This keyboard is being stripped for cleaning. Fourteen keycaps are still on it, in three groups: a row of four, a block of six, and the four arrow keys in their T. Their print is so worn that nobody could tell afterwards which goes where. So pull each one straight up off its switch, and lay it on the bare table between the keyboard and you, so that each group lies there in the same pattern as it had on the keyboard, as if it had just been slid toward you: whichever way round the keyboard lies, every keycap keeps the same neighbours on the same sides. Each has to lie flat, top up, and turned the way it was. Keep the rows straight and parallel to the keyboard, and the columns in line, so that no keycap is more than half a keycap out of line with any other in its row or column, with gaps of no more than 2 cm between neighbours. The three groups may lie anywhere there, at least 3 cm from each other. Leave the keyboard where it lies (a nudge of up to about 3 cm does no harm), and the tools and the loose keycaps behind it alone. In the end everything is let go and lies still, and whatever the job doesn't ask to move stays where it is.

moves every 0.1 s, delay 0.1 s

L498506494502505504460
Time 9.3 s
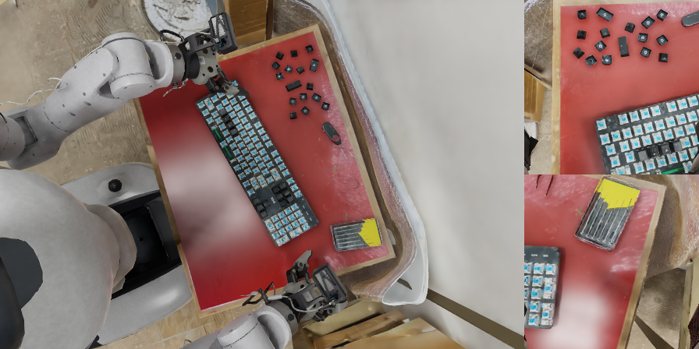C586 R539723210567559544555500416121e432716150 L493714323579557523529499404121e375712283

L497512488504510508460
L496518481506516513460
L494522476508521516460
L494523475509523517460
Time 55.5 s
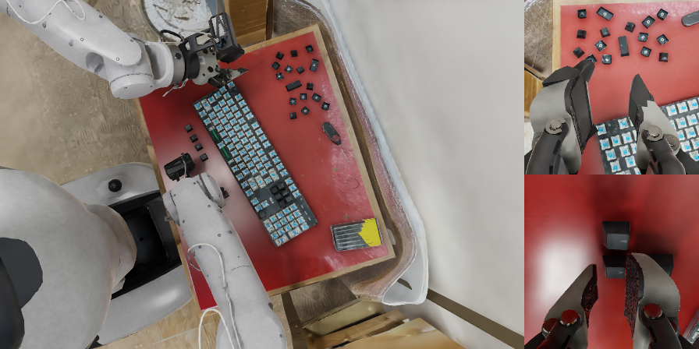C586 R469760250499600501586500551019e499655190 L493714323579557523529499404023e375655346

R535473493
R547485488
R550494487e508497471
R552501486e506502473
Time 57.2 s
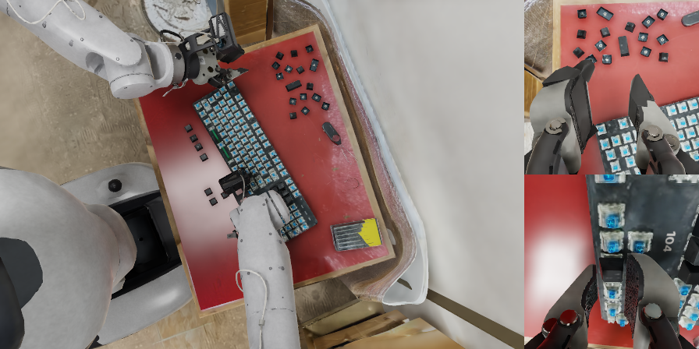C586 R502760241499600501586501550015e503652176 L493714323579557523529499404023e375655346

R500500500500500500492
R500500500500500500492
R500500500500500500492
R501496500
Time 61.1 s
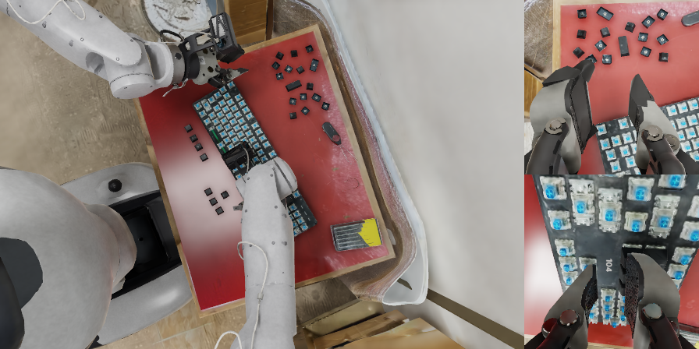C586 R507754257499600500584501554019e500657186 L493714323579557523529499404023e375655346

R516501509
R505500504e498506503
R499500502e499506500
hold
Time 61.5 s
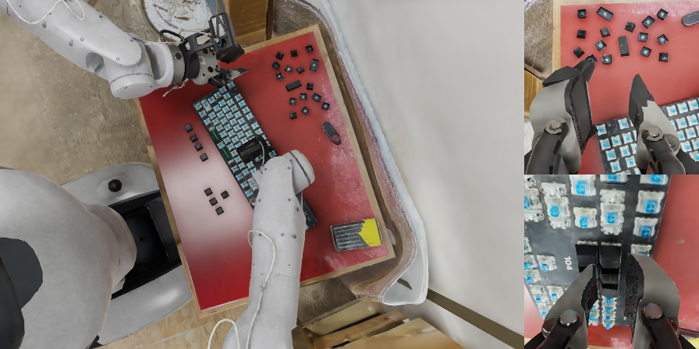C586 R513755260499600501584500554019e499659189 L493714323579557523529499404023e375655346

hold
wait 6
R499507500
R499513500
R498512499
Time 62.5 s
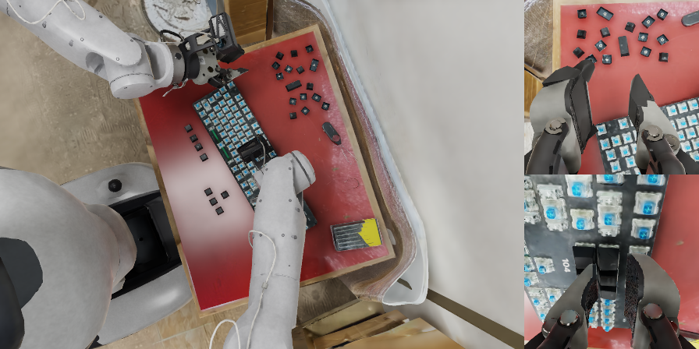C586 R513757260499600502584500554019e498660189 L493714323579557523529499404023e375655346

R498508499
R499504500499500500487
R498502500499500500487
R499501501500500500493
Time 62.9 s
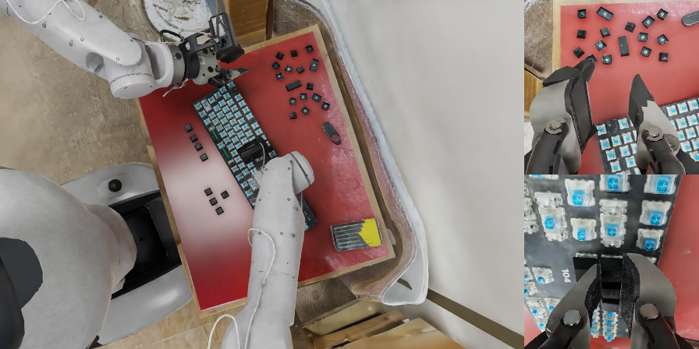C586 R513759260499600500584501554014e498661190 L493714323579557523529499404023e375655346

R499500501500500500493
R499500501500500500493
R500496501
R501491501
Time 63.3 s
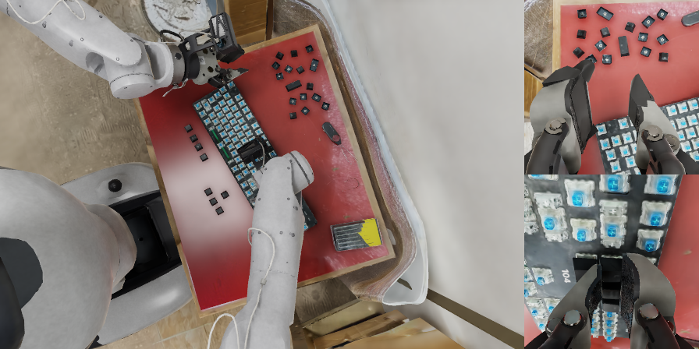C586 R513758260499600500585501553014e498661190 L493714323579557523529499404023e375655346

R500484501
R500479501
R501485501
R502494500
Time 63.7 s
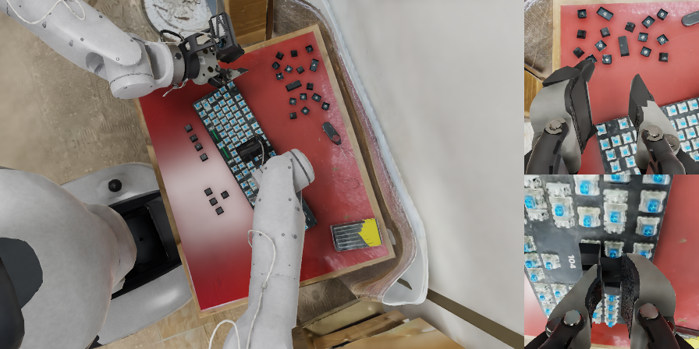C586 R513752260499600501584501554014e499659189 L493714323579557523529499404023e375655346

hold
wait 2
R489499488
R477499476
R466500464500500500490
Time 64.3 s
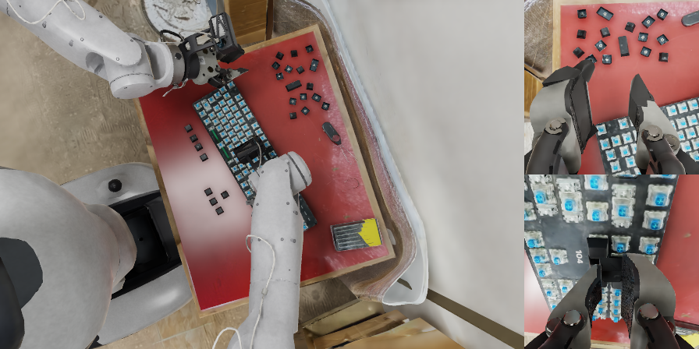C586 R510752258499600501585500553014e500658185 L493714323579557523529499404023e375655346

R463500457500501500490
R460503455500501500490e506505458
R461505456e503508460
R469521469500501501490
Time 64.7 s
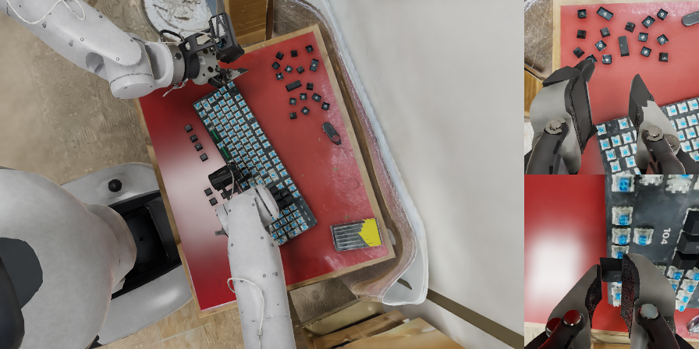C586 R493753240501600502586499551014e503658170 L493714323579557523529499404023e375655346

R481536481
R490532489
R495520494
R499508499500500500514
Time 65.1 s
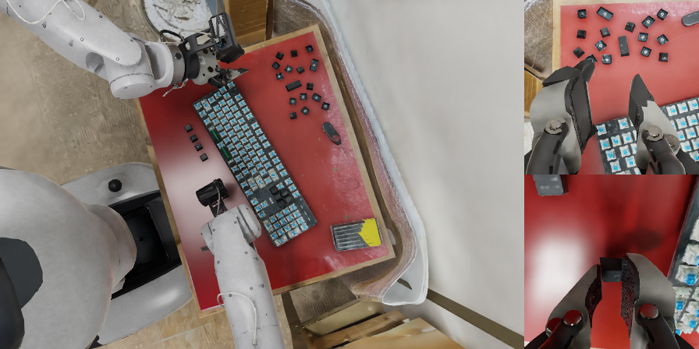C586 R489763235500600502586499551014e502663166 L493714323579557523529499404023e375655346

R499504499500500500506
R499502500
R499502500
hold
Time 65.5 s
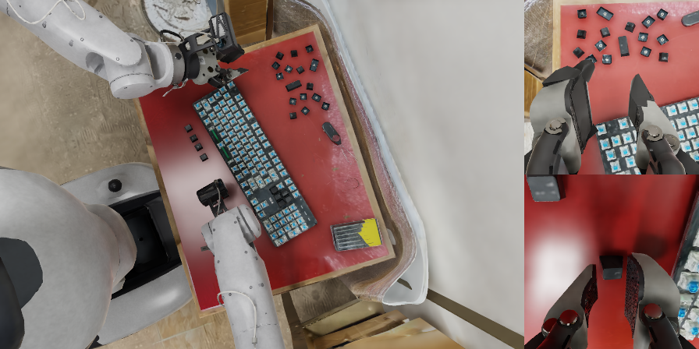C586 R489764235500600502586499551019e502663166 L493714323579557523529499404023e375655346

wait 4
R501486500
R502473501
R517470514500499500500
R530475524
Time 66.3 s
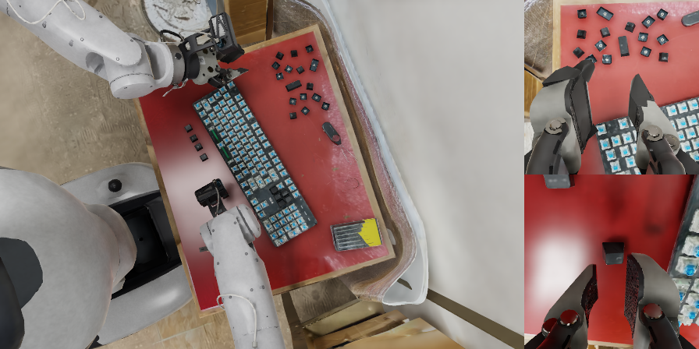C586 R489759235499600501586500551019e503661167 L493714323579557523529499404023e375655346

R539485531501499499500
R541494533
R541499532
R539499533500499500500
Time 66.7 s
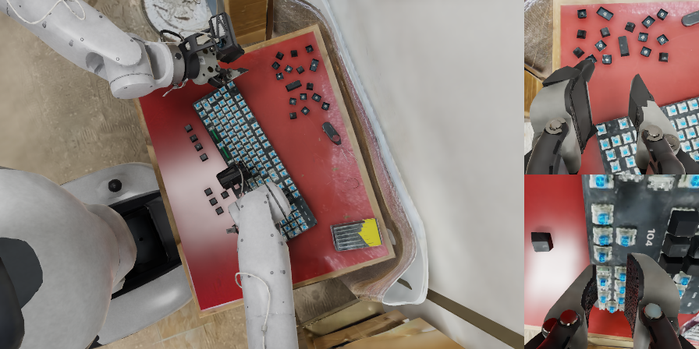C586 R506754248500600501585500553019e502659175 L493714323579557523529499404023e375655346

R529501526e492510525
R521501520e493511519
R508502510
R502500504
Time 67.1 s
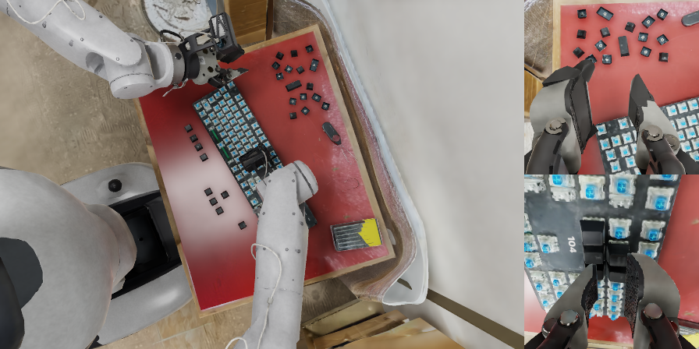C586 R515755256499600500584500554019e500661183 L493714323579557523529499404023e375655346

hold
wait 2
R500506502
R501512502
R499511500
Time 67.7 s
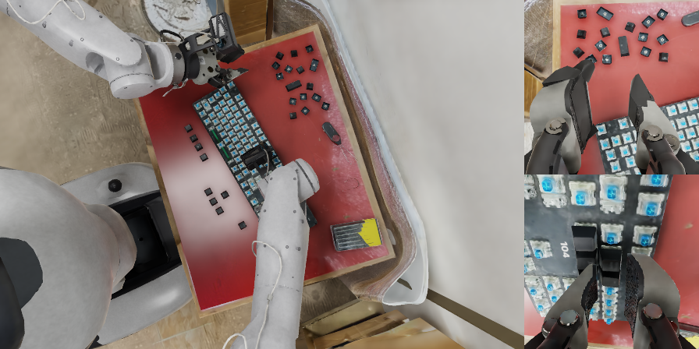C586 R515757256499600501584500554019e499663184 L493714323579557523529499404023e375655346

R499507499
R500504500500500500487
R499502499500500500487
R500500500500500500493
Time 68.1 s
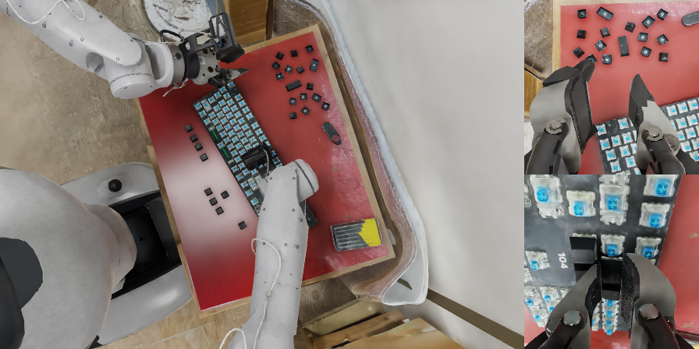C586 R515759256499600501584500554014e499664185 L493714323579557523529499404023e375655346

R500500500500500500493
R500500500500500500493
R500495500
R501491500
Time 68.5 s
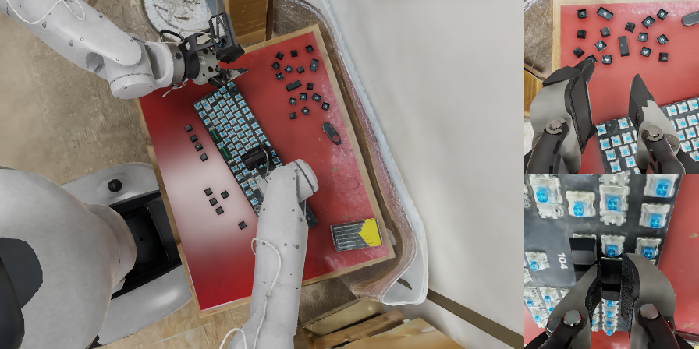C586 R515758256499600501584500554014e499664185 L493714323579557523529499404023e375655346

R501484500
R501479501
R502486501
R502494501
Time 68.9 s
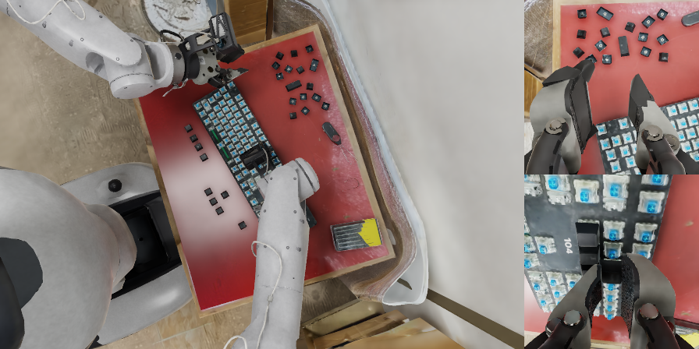C586 R515753256499600501584500554014e500661184 L493714323579557523529499404023e375655346

R501498500
hold
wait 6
R489500487
R478500473
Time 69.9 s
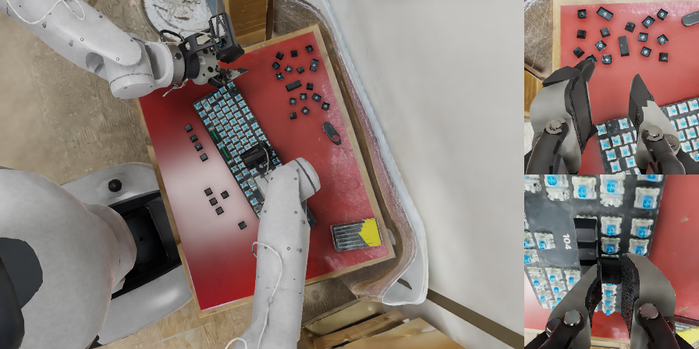C586 R514752255499600501585500553014e501660180 L493714323579557523529499404023e375655346

R469501460500501500490
R465501454
R462503452499501500490
R463505453
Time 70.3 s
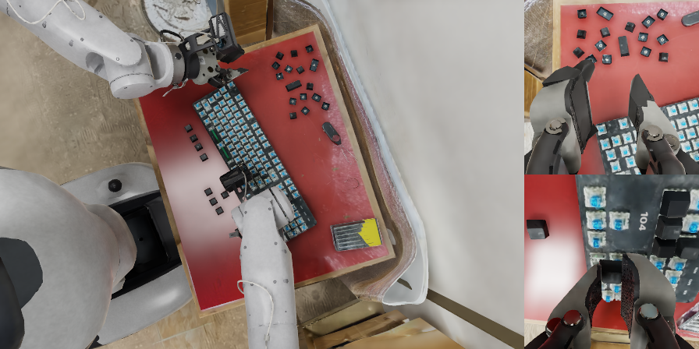C586 R500752239500600501586499551014e503660167 L493714323579557523529499404023e375655346

R473521466
R483538478500501501490
R490533488e494520495
R494521493
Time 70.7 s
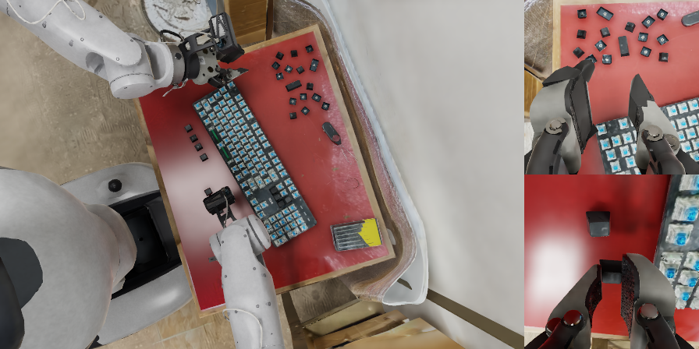C586 R493762229500600502586499551014e502663159 L493714323579557523529499404023e375655346

R498509499500500501514
R498504500500500500506
R499502500
R498502500
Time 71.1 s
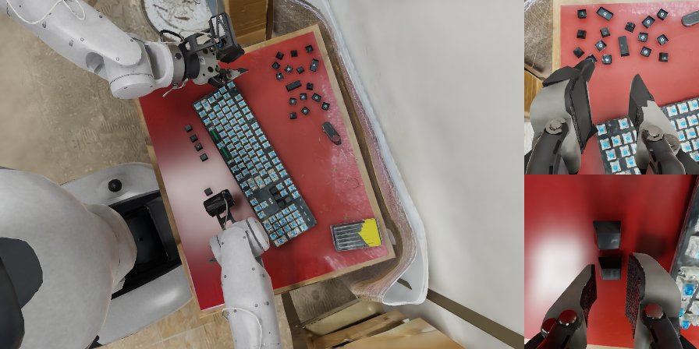C586 R493764229500600502587499550020e501666158 L493714323579557523529499404023e375655346

R498501499
R498501499
hold
hold
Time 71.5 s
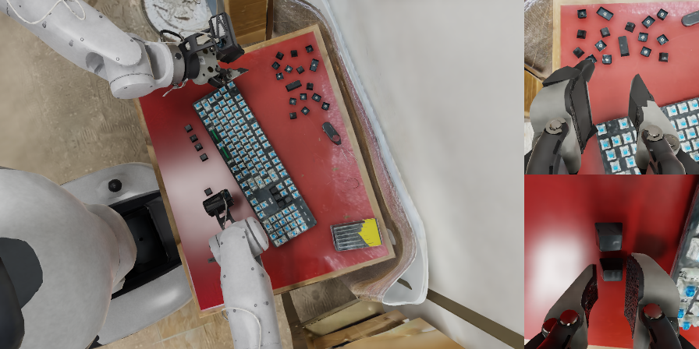C586 R492764229500600502586499550019e501665158 L493714323579557523529499404023e375655346

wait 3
R501487501
R502473502
R517470516
R530475526
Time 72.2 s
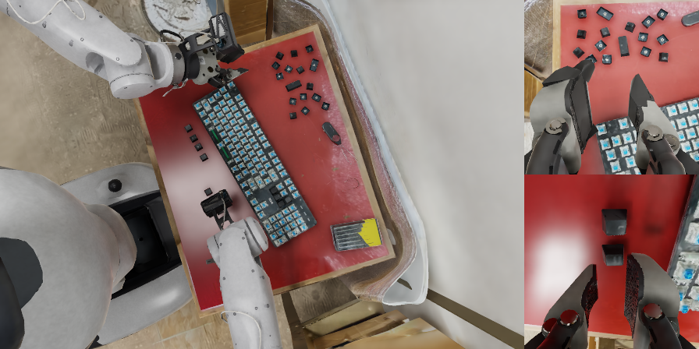C586 R492759229499600501586500550019e502664159 L493714323579557523529499404023e375655346

R539486533500500500500
R540494535
R540498536
R538499536
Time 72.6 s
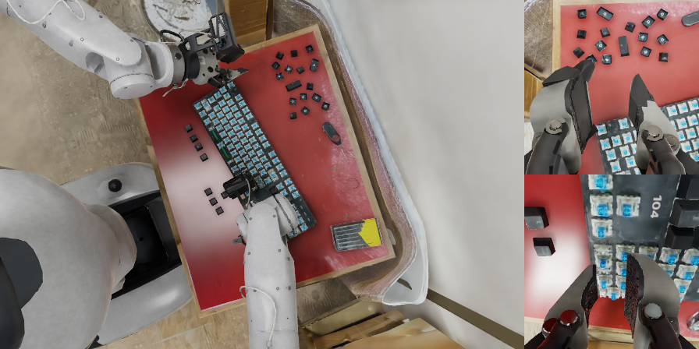C586 R509754242499600500586501551019e502661169 L493714323579557523529499404023e375655346

R530500529
R520501522
R509501512
R502499505
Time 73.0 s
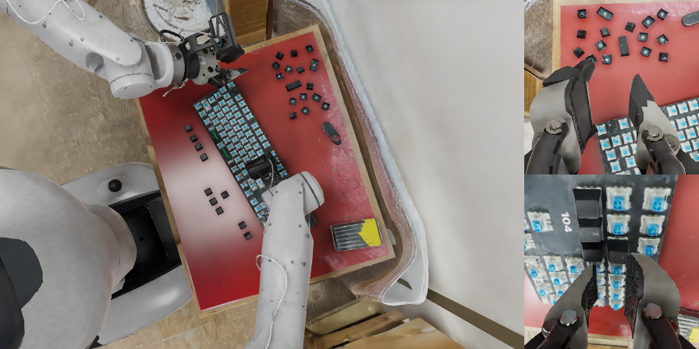C586 R518755251500600500586500551019e501662179 L493714323579557523529499404023e375655346

R499499502
R500499502
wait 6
R500506500500501500500
R500513500
R499512499
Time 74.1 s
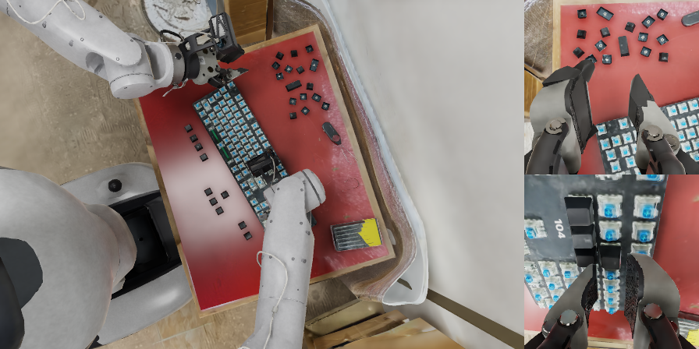C586 R518756252499600501587500550019e501663180 L493714323579557523529499404023e375655346

R499508498
R500504499500500500487
R500503499500500500487
R500501499500500500493
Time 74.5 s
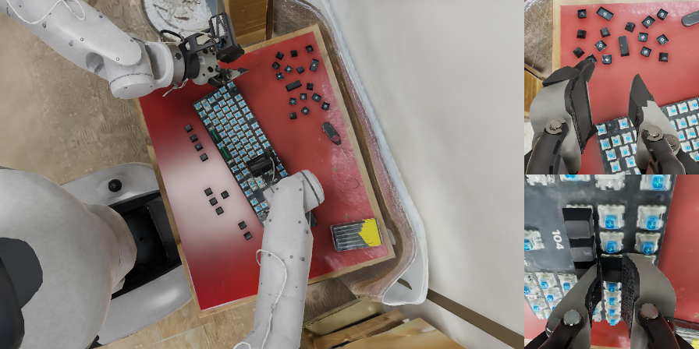C586 R518758251499600501587500550013e500664180 L493714323579557523529499404023e375655346

R500501499500500500493
R501501499499500500493
R501496499
R502492499
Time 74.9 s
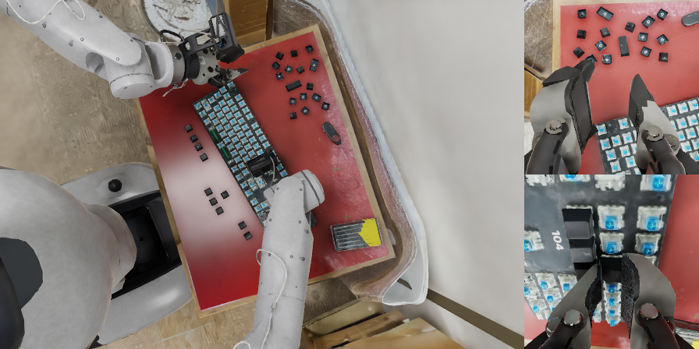C586 R518758251499600501587501550013e500663180 L493714323579557523529499404023e375655346

R501485499
R502479500
R502485500
R502493501
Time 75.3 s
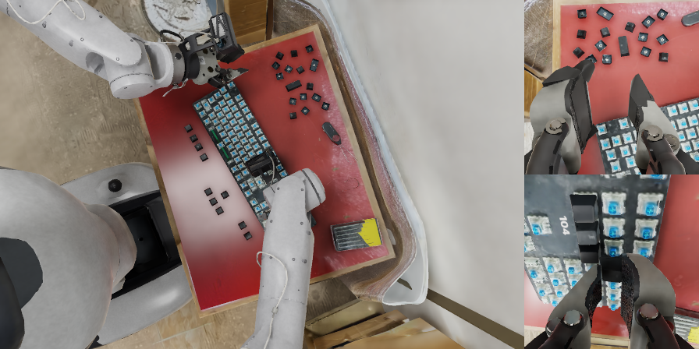C586 R518753251499600500586501550013e501661179 L493714323579557523529499404023e375655346

R501498500
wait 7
R490500486
R480500472
R472501458
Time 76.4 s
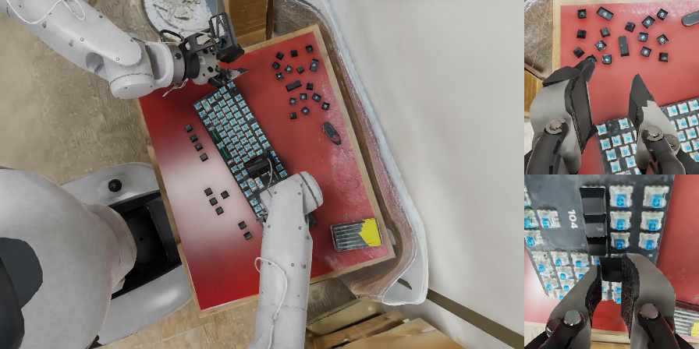C586 R514752247499600501587500550013e502660173 L493714323579557523529499404023e375655346

R468501451500499499490
R465503449
R465505449
R475521463
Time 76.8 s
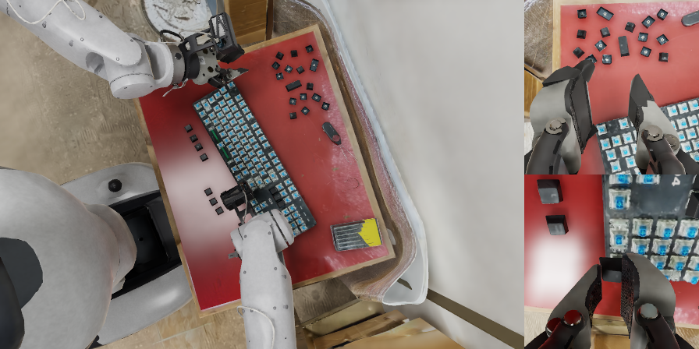C586 R501752228501600502586499550013e502660157 L493714323579557523529499404023e375655346

R483537476
R489532487
R494520493e496515497
R499509499500500500514e497510498
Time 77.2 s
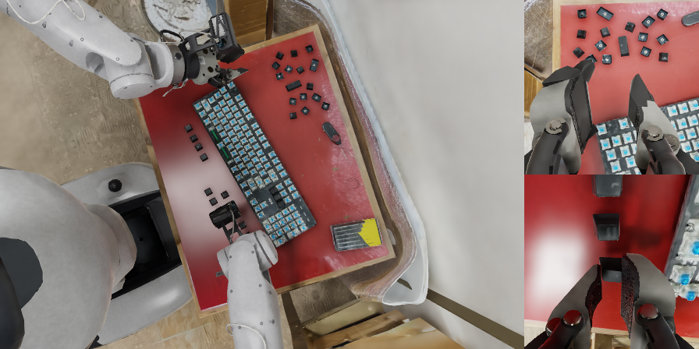C586 R497763222501600501586499551013e501664151 L493714323579557523529499404023e375655346

R498505499500500501507
R499502499
hold
hold
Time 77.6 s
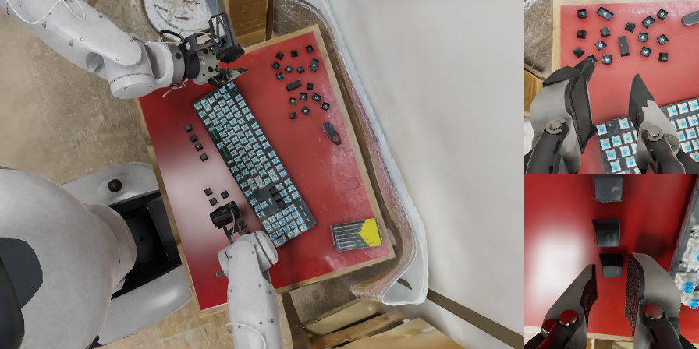C586 R497764222500600501586499551020e500665151 L493714323579557523529499404023e375655346

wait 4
R501486502
R501471504
R509470524501499499500
R515479540
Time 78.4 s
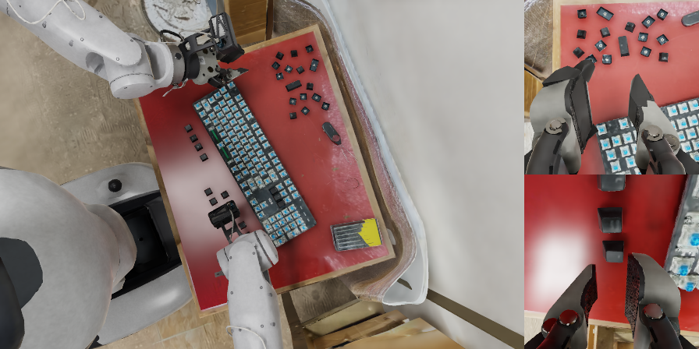C586 R497756224499600500586501551020e501663154 L493714323579557523529499404023e375655346

R517489551501498499500
R517495553
R517499554500498500500
R516501554
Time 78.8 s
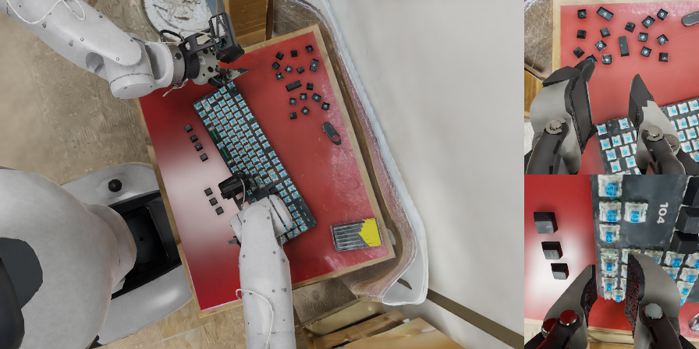C586 R505754244499600501585500553020e502663169 L493714323579557523529499404023e375655346

R511502543
R506502532
R502502516
R499501507
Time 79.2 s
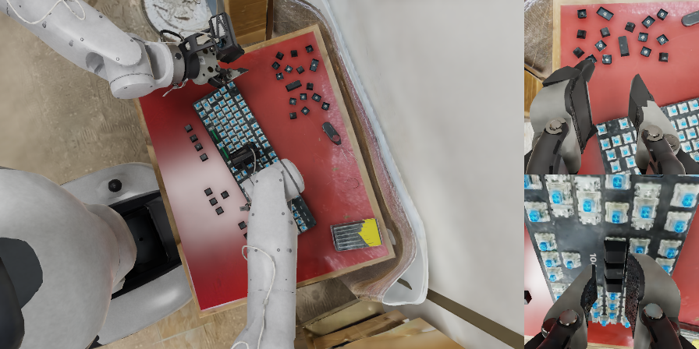C586 R508755257499600501585500553020e500664182 L493714323579557523529499404023e375655346

R499500501
hold
hold
R499507501
R499514500
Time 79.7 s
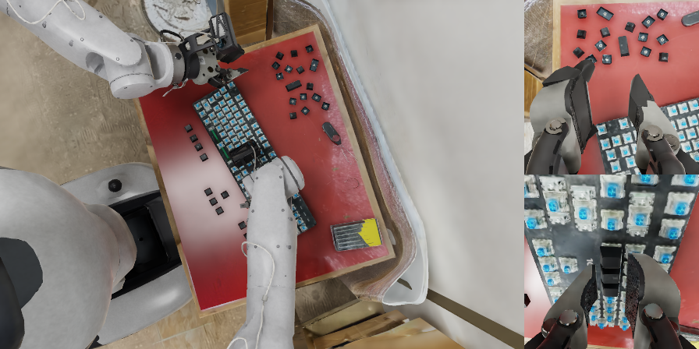C586 R508755258499600501585500553020e499665184 L493714323579557523529499404023e375655346

R499514499
R499509499
R500503500499500500486
R500501499499500500486
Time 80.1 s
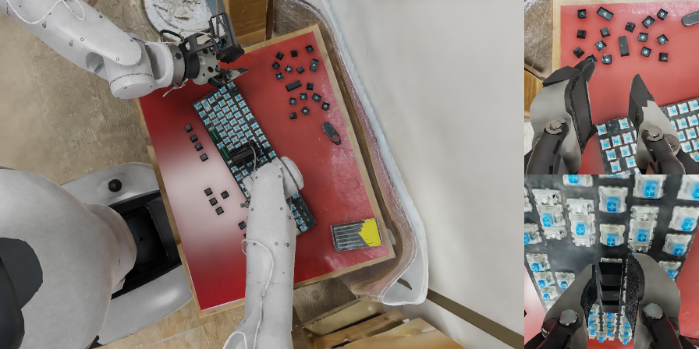C586 R508759258499600501585500553014e498667184 L493714323579557523529499404023e375655346

R500501499500500500492
R500501499500500500493
R500501499500500500493
R500496500
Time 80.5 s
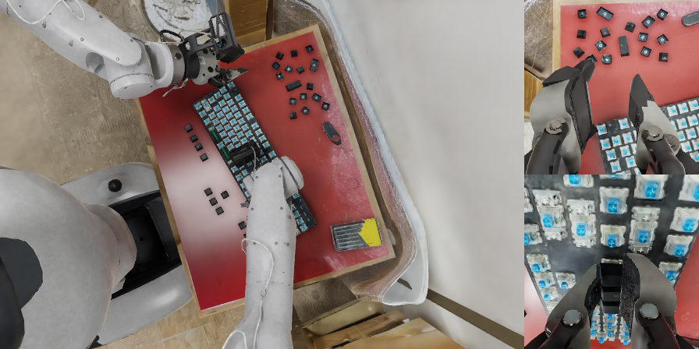C586 R508759258499600501585500553014e498666185 L493714323579557523529499404023e375655346

R501491500
R501483500
R502476501
R502483501
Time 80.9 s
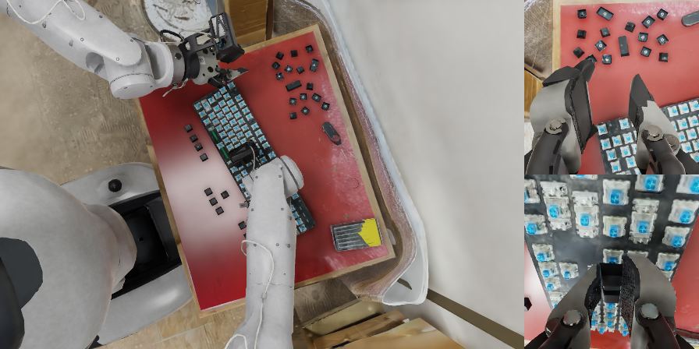C586 R507754257498600500585501553014e499665184 L493714323579557523529499404023e375655346

R502492502
R501498500
R501498501
R502498501
R502498501
hold
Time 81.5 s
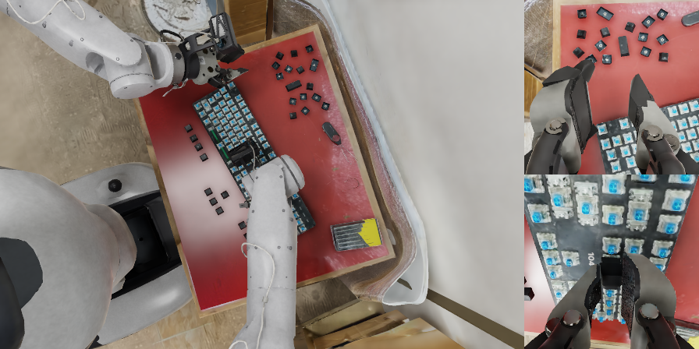C586 R508752258499600501585501553014e500663183 L493714323579557523529499404023e375655346

hold
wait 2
R490500490
R480500480
R470501470
